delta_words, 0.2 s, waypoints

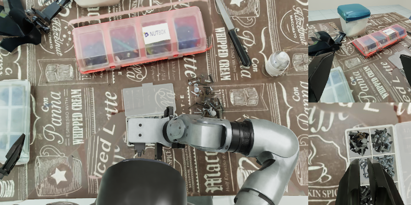R -13 878 67, -48 87 0, 3 2 100, 8. L -279 694 63, 43 26 87, 90 -4 -43, 82. Camera 923, 0 99 16, 100 0 0

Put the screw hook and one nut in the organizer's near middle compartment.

R left 2 down 6 away 1 tipaway 0 close 8
